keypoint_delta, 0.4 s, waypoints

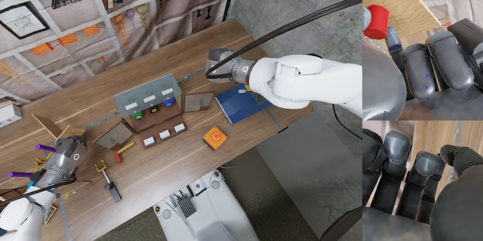R 140 471 350, 37 64 67, 87 0 -48, 0, tips -37 -156 231, -40 -161 231, -11 -127 172, 11 -127 167, 23 -134 139. L -435 652 139, -71 37 60, 60 -14 79, 20, tips -68 150 218, -70 180 220, -32 148 128, -13 151 125, 2 166 111. Camera 776, 0 94 33, 100 0 0

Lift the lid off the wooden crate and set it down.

R500500500500499500500499500t500500500 L498548497483500482505489513t500500500
